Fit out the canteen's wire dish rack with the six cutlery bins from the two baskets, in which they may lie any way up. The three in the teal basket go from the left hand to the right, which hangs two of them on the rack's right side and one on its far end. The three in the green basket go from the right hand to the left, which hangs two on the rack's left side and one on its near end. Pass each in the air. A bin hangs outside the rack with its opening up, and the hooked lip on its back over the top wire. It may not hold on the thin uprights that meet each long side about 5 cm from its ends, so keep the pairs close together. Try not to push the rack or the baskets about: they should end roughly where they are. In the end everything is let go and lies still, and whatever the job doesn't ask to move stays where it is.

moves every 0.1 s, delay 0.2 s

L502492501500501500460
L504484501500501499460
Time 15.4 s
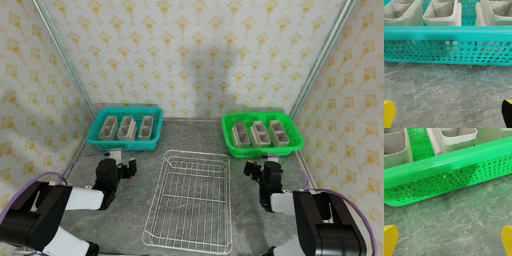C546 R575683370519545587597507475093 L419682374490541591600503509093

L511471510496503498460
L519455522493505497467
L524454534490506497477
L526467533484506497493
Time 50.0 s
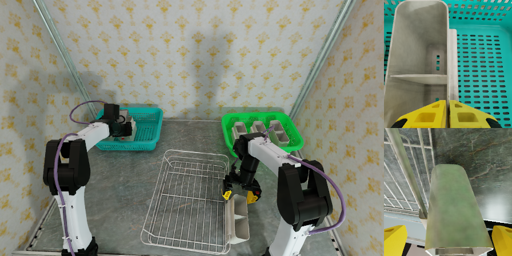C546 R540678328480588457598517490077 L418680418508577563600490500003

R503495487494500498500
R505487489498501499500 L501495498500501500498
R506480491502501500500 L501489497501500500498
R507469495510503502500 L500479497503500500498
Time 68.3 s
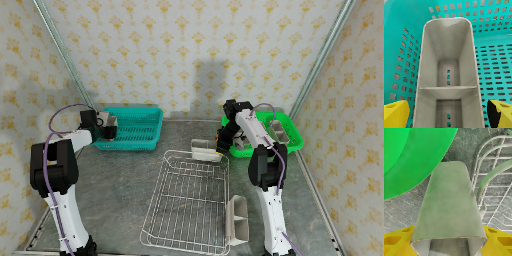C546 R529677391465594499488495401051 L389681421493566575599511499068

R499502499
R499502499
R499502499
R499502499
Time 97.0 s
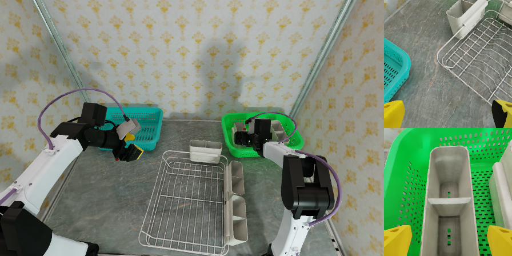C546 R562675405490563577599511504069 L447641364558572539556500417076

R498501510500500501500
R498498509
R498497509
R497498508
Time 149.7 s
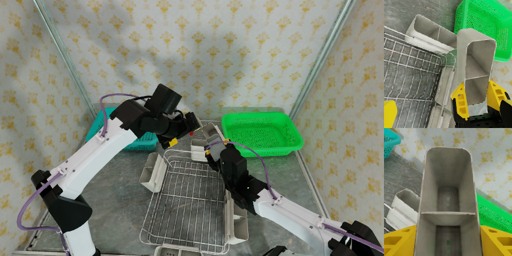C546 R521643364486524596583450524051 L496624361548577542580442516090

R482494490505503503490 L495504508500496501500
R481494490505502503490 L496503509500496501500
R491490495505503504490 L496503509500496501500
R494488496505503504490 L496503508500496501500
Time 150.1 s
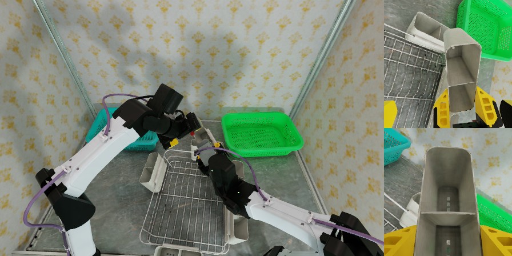C546 R513644361486523596582449524051 L496625362547578541580442517090

R495488497504502504490 L495506508499496501500
R493490496503501504490 L495507507499496501500
R492490496503501504490 L495506507499496501500
R493489496503501504490 L496506506499497501500
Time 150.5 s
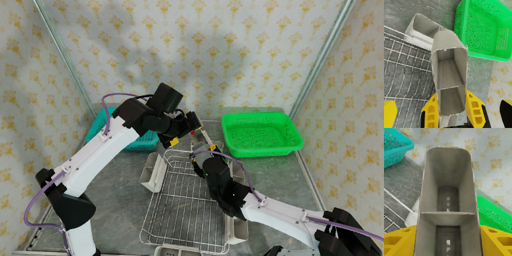C546 R510645360486522596582448524051 L496624362548577542579442517090

R493489497503501504490 L498505504
R493488497504501504490 L499503502
R494487498504501504490
R496485499504502504490
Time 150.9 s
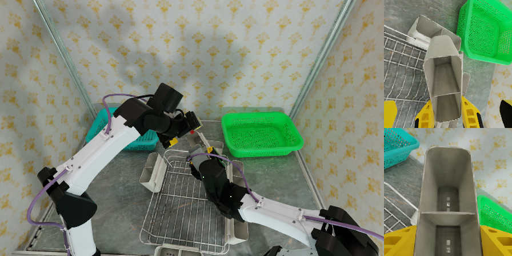C546 R508647358485523596581447526051 L495626364546578542579442520090

R499484501504502504490
R500484501504502505490
R499483501504502505490
R500483501504502505490
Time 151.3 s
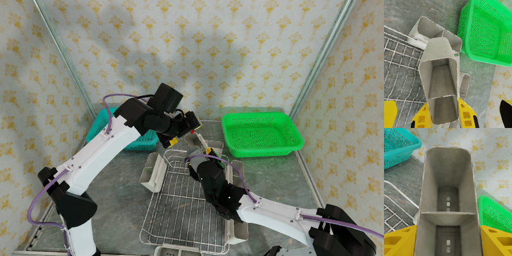C546 R507647358484523596581447526051 L495626364546578543579443520090

R499485501503502504490
R500488500503501504490
R500493500
R501497499
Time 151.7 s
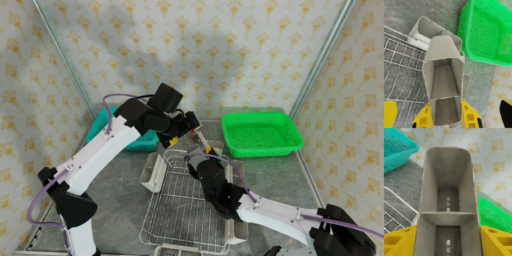C546 R506645358485521597582448524051 L495626364546578543579443520090

hold
hold
hold
hold
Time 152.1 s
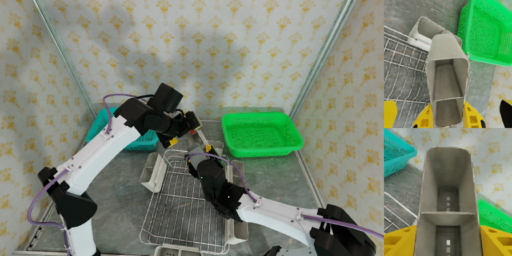C546 R506643358485519597583449522051 L495626364546578543579443520090

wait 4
R501502499
R500503500
R500503500
R500503500 L504506506500500501500
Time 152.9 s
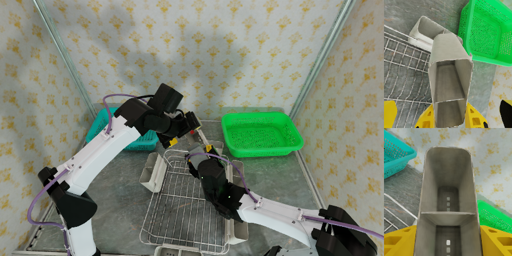C546 R506643358485518597584450522051 L495626364545578542579443521090

R500503500 L509512511499500501500
R500503500 L509512512
R500502500 L511515514498500502500
L511510514
L510505513
L508505510500500500500
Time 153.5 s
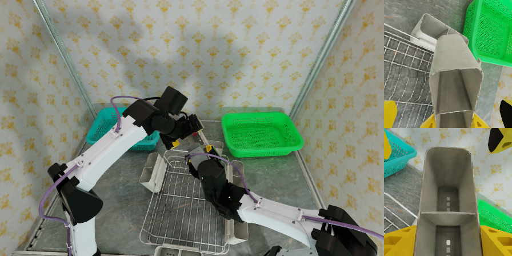C546 R506643358485518597583450522051 L497632366543581540581446522090

L508502509
L508502509
L506503508
L507503508500500500500
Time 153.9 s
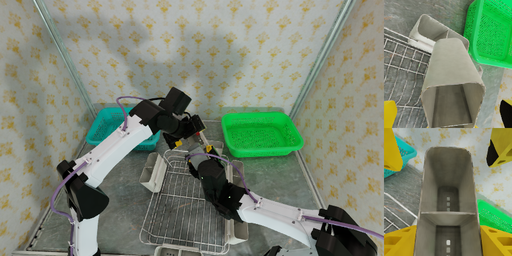C546 R506643358485518597583450522051 L499635369542582539582447523090

L507504509
L507504508
L504503505
L504499504
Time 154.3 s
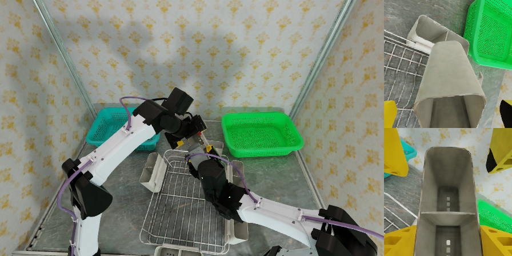C546 R506643358485518597583450522051 L501637370542582539582447523090

L503498503
L503498503
L503498504
L503498504
L503498504
L502499502
hold
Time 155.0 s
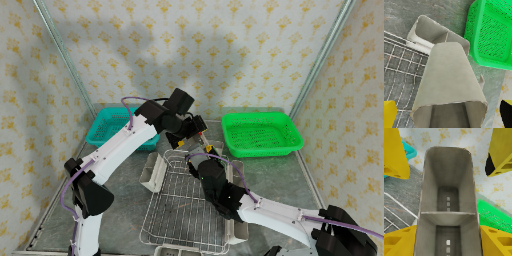C546 R506643358485518597583450522051 L501637371542582539582447523090

hold
hold
hold
hold
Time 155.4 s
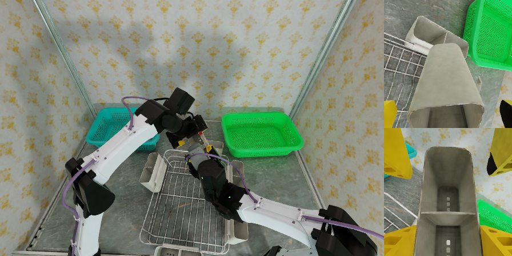C546 R506643358485518597583450522051 L501637371542582539582447523090

hold
L500500500500500501460
L500500500500500501460
L499500500500500501460
L498501499499500500460
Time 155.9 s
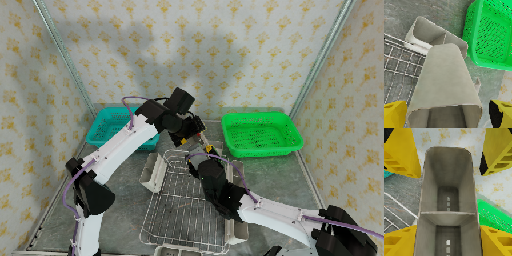C546 R506643358485518597583450522051 L502637371542582539582447523061

L499501499500500500460
L499501498499500500460
L500501498499500500460
R500501500499500499532
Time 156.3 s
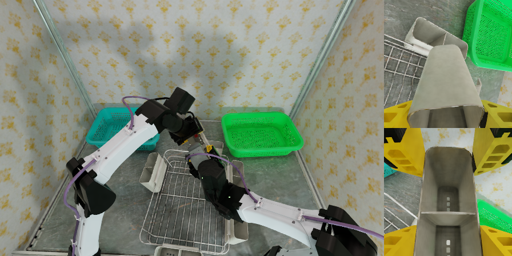C546 R507643358486518597584450522051 L502637372542582539582447523051

R500501500499500499532
R499501500499500499527
hold
hold
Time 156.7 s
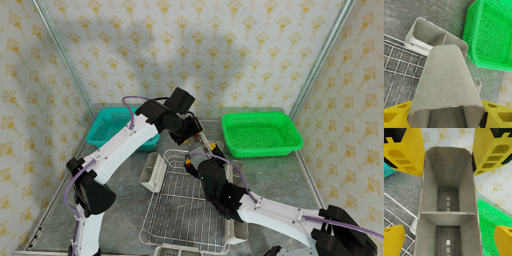C546 R507643358486518597584450522081 L502637372542582539582447523051

hold
hold
R500494490502497503500
R500490481503494505500
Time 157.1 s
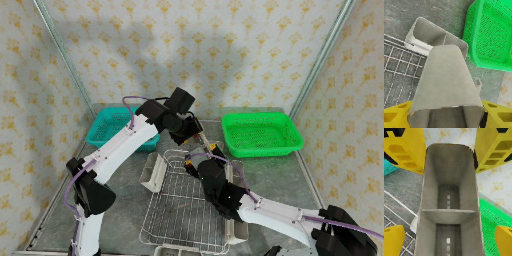C546 R507644358486520597583449522081 L502637372542582539582447523051

R505492467503492506500 L492504506499500502490
R511497459502492505500 L484507513498499504490
R511503466500494503500 L483508514498499504490
R517506473497497503500 L476502503498502506490
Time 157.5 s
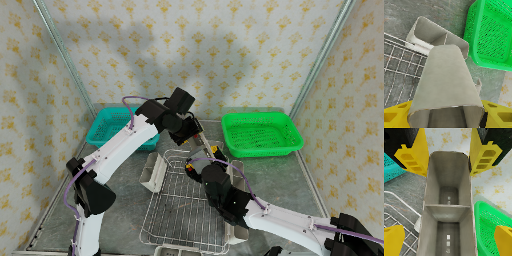C546 R507641352480516597583451525081 L501637372541583539582448524051

R523510479494499503500 L471494488498505507490
R529514478492500503500 L467487476498508507490
R532516481490501503500 L462482468498509507490
R532520486487502503500 L459475462499510506490
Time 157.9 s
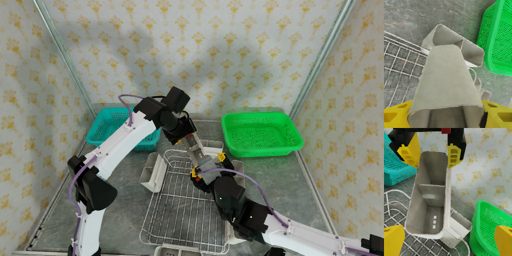C546 R512638343475515596585456529081 L494641374535587535585455527051

R533525489485503502500 L460472460499510505490
R525526493487503500500 L472477468499509503490
R525525495487503500500 L473486468498509503490
R527523496486504501500 L471493466496510503490
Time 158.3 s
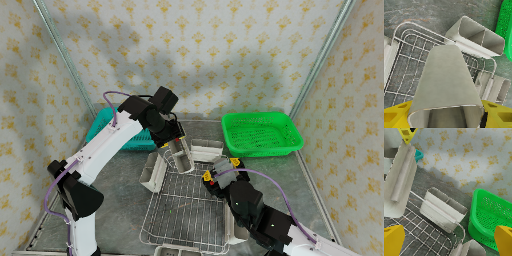C546 R522638338476520595588464530081 L482637366530590531590462523051

R534520497486505503500 L465495461495510504490
R524513496489503503500 L473489469498509502490
R522510498489503504500 L473490468499509501490
R522509500489503504500 L472496466498510501490
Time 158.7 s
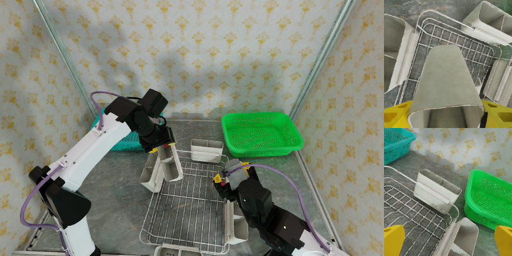C546 R532643337482531593591468528081 L473637358527593525593468520051

R528507502488504505500 L467502462496510502490
R519504500491502505500 L476498471498509501490
R517504502491501505511 L477500472499510500490
R519506505489501505511 L475505471499511499490
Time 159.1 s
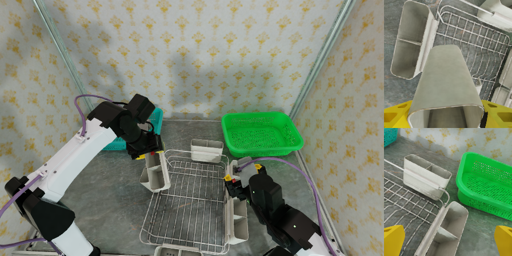C546 R541645338488540591593473524081 L464638351524595521595472516051

R523505508489502505506 L473508471499510499490
R521503511489501506500 L474508473501510498490
R516507513488499505500 L477510474502511497490
R516509515487499505500 L477514474501512497490
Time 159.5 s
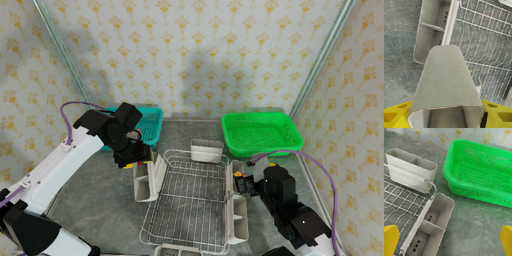C546 R550645340492547588596481519092 L454643343522596515596476512051

R516508517488499505500 L478516475501512497490
R514506519490499505500 L479518476501512497490
R515504521490499505500 L480520476500512497490
R508503515493498504500 L488512483501510497490
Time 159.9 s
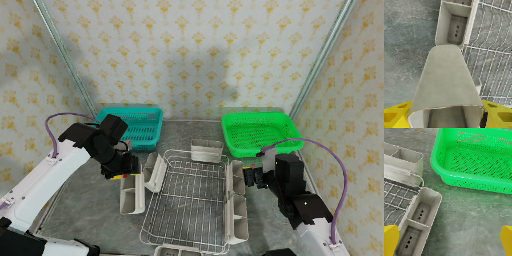C546 R559647345494558582598489515092 L444650335522597511597477507051

R507502513494498503500 L496515490500510497490
R506501511495499503500 L502518494499509497490
R508500514495499503500 L502522494498508497490
R509502513495500502500 L502519495498507497490
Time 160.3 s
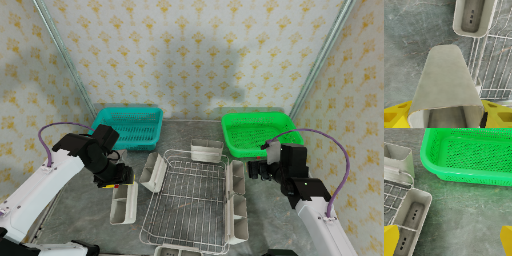C546 R563650351494565576599495513092 L439656330522597506598478502051

R505503509496499502500 L503513497499506497490
R504502508497499501500 L504511498498505497490
R505500508 L505511498497504498490
R506500509499500500500 L506512497495503498490
